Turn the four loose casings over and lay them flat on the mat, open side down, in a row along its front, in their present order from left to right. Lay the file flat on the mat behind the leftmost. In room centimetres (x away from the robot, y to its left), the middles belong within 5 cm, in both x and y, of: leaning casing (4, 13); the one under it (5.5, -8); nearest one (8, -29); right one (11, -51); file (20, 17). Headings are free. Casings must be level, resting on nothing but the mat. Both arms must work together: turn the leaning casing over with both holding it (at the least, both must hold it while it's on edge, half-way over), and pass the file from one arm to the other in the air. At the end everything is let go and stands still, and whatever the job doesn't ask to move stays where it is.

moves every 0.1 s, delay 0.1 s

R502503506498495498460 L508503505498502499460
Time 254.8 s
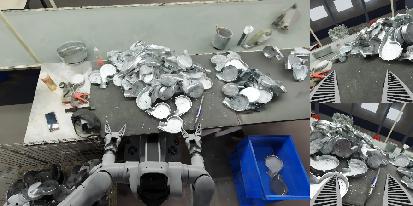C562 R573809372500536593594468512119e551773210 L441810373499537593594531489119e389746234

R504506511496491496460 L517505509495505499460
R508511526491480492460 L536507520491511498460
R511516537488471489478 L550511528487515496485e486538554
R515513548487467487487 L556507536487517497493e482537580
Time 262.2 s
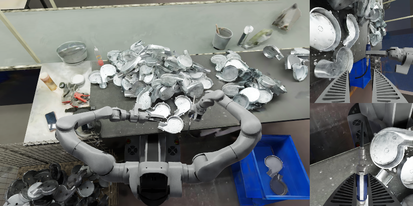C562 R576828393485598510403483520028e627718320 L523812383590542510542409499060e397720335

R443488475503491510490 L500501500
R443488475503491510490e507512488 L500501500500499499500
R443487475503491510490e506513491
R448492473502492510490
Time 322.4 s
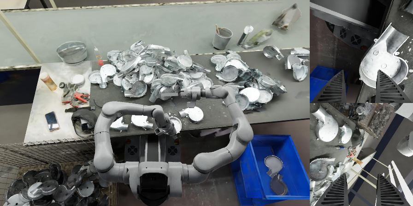C562 R522770409404527509472418451078e623748328 L548841366531594511466500594081e448728361

L500503499
hold
R500499502
R500499502
hold
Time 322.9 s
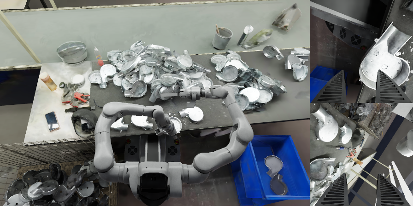C562 R522770409404527509472418451078e623748328 L548842366531594511466500594081e448729361

hold
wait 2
L501504500500501501460
L502507501500501501460
L502509500500501500468
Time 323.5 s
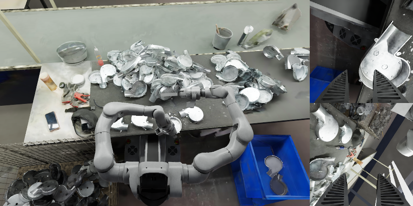C562 R522770409404527509472418451078e623748328 L549843366531595511466500594037e449730361

L502510500500500500493
L503510499
L504509500
L504508500
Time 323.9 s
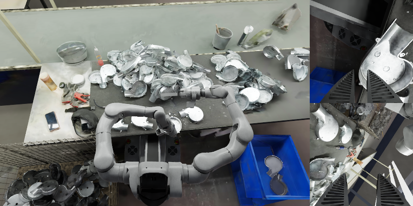C562 R522770409404527509472418451078e623748328 L550846366531595511466500594030e451732361

L503507500
L503505500
L503505500
L503505500
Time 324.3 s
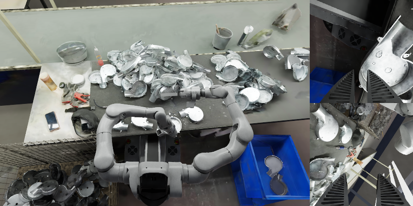C562 R522770409404527509472418451078e623748328 L551849366531595511466500594030e452734361

L502505500
L502504500
L501502500
hold
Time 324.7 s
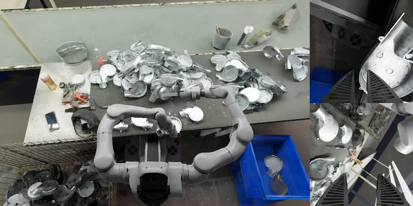C562 R522770409404527509472418451078e623748328 L551851366531595511466500594030e453735361

hold
hold
R501500499 L501500500501500500470
R501501499 L501500500501500500470
R501501499 L500500500500500500488
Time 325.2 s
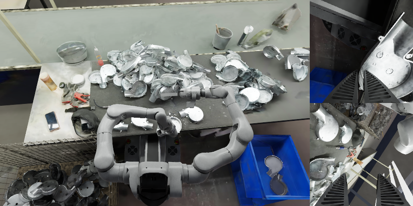C562 R522770409404528509472418451078e623748328 L551851367531595512466499594012e453735361

R500502499 L500499500500500500489
R500502498 L500490500500500500489
R501502498 L500480500
R501502499 L494465509497497495490
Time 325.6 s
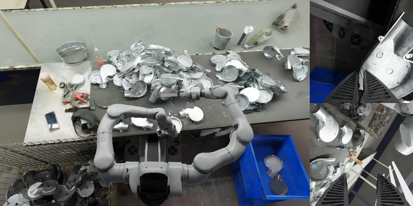C562 R522771409404528509472418451078e623748328 L552849366531594511466500594012e451734360

R501503499 L487456517494494489490
R501503498 L477456527489490484490
R501503498 L471460533486488480490
R500502498 L466465537484487478490e425516474
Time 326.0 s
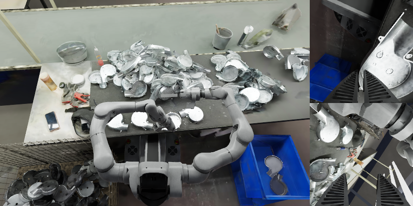C562 R522772408404528509471418450078e623748327 L547829374551586502459522589012e430731357

R500503497 L465468536483486478490e435518470
R501503497 L464472535482486478490
R501503498 L466469536483486478490
R501503498 L468466538483485477490
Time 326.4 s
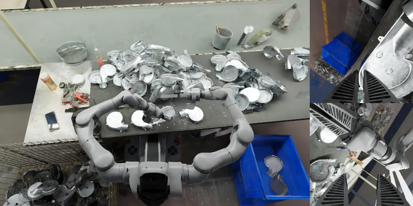C562 R522773408404528509471418450078e624749327 L538816385573568494458551575012e410735348

R500504498 L468466538484485477490
R500504498 L469466537483486477490
R501504497 L470465537483486476490
R501504497 L470464538483486476490
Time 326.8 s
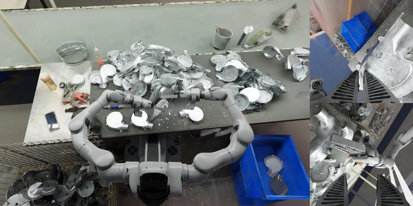C562 R522773408404528509472418450078e624749326 L526801398592539497468579552012e401739341

R501504497 L470465536483486477490
R501505497 L470464536483487477490
R501505497 L470465535483487476490e500520496
R500504497 L472465534483487476490e501522495
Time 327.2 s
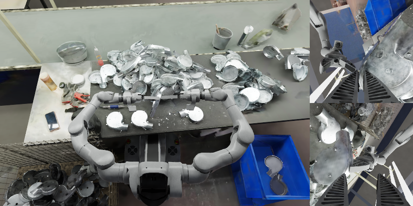C562 R522774407404528509471418450078e624749325 L515785413599507510491596527012e400744339

R500504497 L473469531482488476490
R501504498 L474471529484489478490
R501505498 L476471528486490480490
R501504498 L480478522488492484490
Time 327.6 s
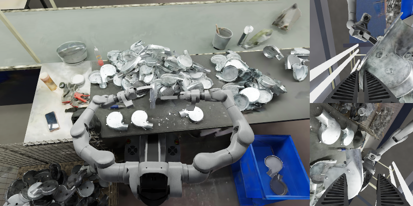C562 R522776407404528509472418450078e624750325 L503770428592476530524597503012e400751337

R501503498 L484482518490493487490
R500502498 L489489512494495492490
R500502498 L493494507496497495490
R501502498 L496497504498498497490
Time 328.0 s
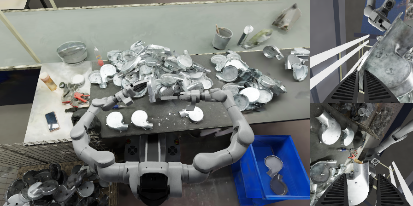C562 R522776406404528509472418450078e625750325 L499764433587468539536593497012e400753335

L498499501
hold
L499498501
L499497501
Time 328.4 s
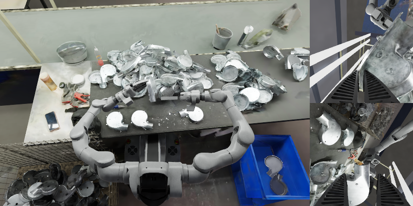C562 R523776406404528509472418451078e625750325 L499764433586468540537593496012e399754335

L499497501
L499498501
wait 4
R492502501
R483504502
R468506504
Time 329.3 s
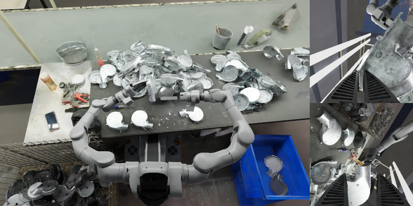C562 R521777406404528509471418450078e624750325 L498764433586467540537593496012e399754335

R458508505499499501500
R459508503
R466507502
R477504501
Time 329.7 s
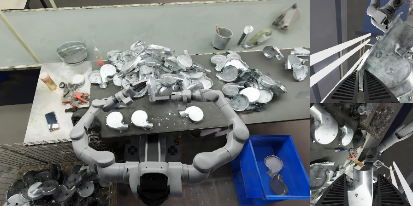C562 R508781408404528509472418451078e620753329 L498764433586467540537593496012e399754335

R484502500
R492500499
R496500499
R498499500
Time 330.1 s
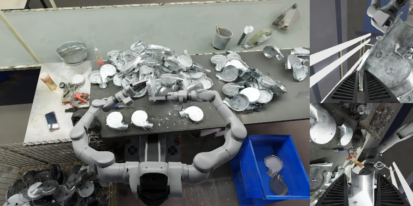C562 R503782408404527508472418451078e619754331 L498764433586467540537593496012e399754335

hold
hold
hold
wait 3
R500500500499501500460
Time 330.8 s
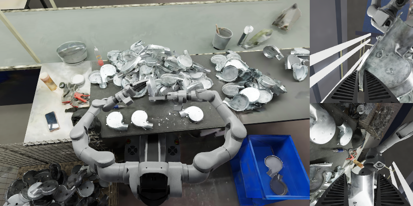C562 R502782408404527508472417451078e619754331 L498764433586467540537593496012e399754335

R500500500499501500460
R500500499500500500460
R500501499500500500460
R500501499500500500460
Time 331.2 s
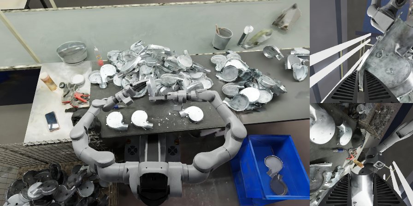C562 R502781409404527509472417452058e619754331 L498764433586467540537593496012e399754335

R501500500500500500460
R500500500
R500501499
R500501499
hold
L500500500500500500519
L500500500500500500519
L500500500500500500517
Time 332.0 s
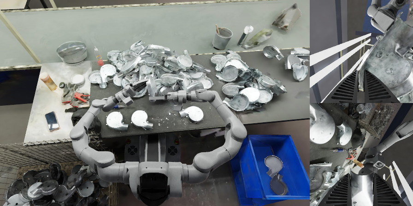C562 R502781408404527509472417452058e619754331 L498764433585467540537593496020e399754335

hold
hold
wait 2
L492504496
L484507492
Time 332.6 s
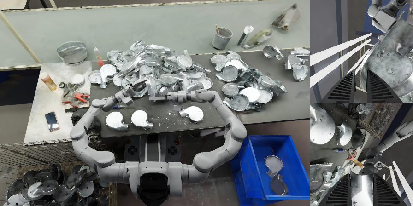C562 R502782408404527509472417452058e619754331 L498763433585467540538592496029e399754334

R502502500501499499490 L471512486
R503504499501498498490 L463513483
R510516493505494491490 L469505487
R517528488509490485490 L479497491
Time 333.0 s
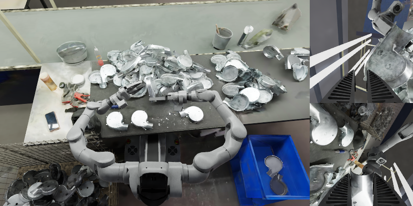C562 R505786407406533506468421448058e618753332 L486766428585467540538593496029e396753331

R522534484511486481490 L489492495
R524537482512485479490 L495493498
R526538483513484478490 L499496499
R527538483513484478490
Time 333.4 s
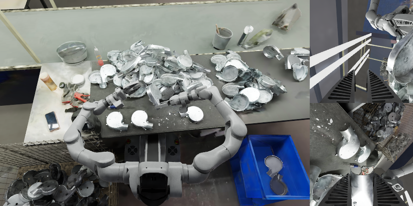C562 R515802402418557498460439432058e618750334 L483764427585467540538593496029e393751329

R529537484512484478490
R532537485512485478490
R534536487512485479490
R535537487512485479490
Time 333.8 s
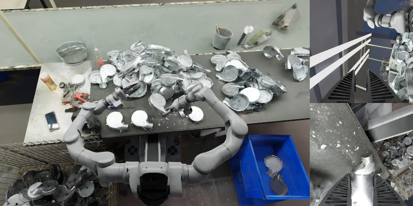C562 R530822395445583494462469413058e618746334 L483764427585467540537593496029e393751328

R536538487512485478490
R536538487512485478490
R530537490510487482490
R525537492508490486490
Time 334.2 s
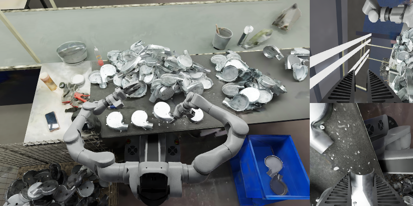C562 R544836390470595499473491404058e620745333 L483764427585467540537593496029e393751328

R516534495505494492490
R508532495502497496490
R503524498
R500516499
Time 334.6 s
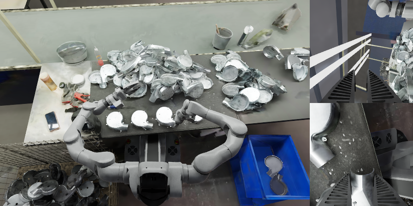C562 R551850388481598503480499402058e620748331 L483764427585467540537593496029e393751328

R499507501
R498503501
R498501501
R498501501
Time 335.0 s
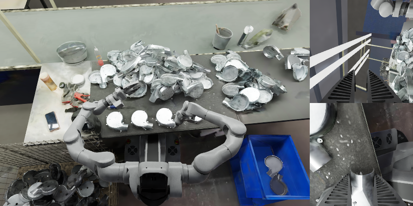C562 R551852388481598503480499402058e620750331 L483764427585467540537593496029e393751328

R498500501
R498500501
hold
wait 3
R500500500500500500525
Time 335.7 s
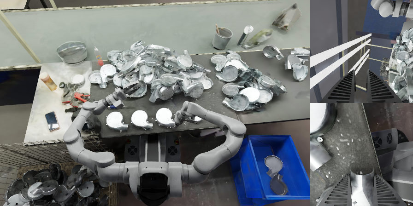C562 R550852388481598503480500402058e620750331 L483764427585467540537593496029e393751328

R500500500500500500525
R500500500500500500523
R501500500500500500505
hold
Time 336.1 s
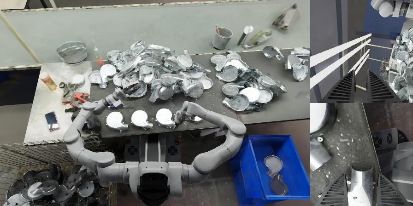C562 R550852388481598504480500402080e620750331 L483764427585467540537593496029e393751328

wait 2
R502490500
R503480499
R505461500
R505447500
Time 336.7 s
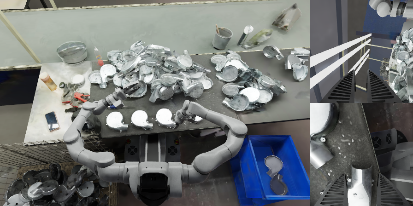C562 R551846387481598503481499402080e621746331 L483764427585467540537593496029e393751328

R504447502
R503455503
R501469502
R500479502e501480500
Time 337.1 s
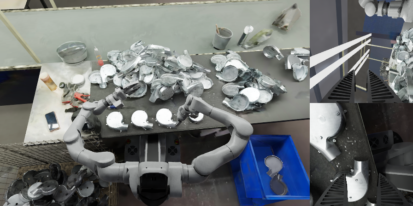C562 R552830388481598503481500402080e623739330 L483764427585467540537593496029e393751328

R499490499e501485500
R498491505
R498496502
R498499499
